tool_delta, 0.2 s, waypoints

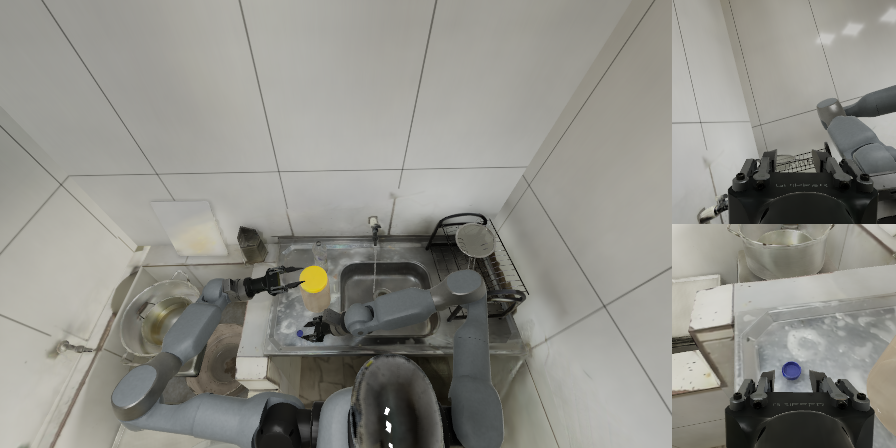R -153 1143 385, -71 70 12, 17 1 98, 41. L -136 848 474, 97 -19 14, 19 26 -95, 43. Camera 1184, -2 77 63, 100 2 0

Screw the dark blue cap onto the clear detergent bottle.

R496498525500499499501 L500500500500500500499
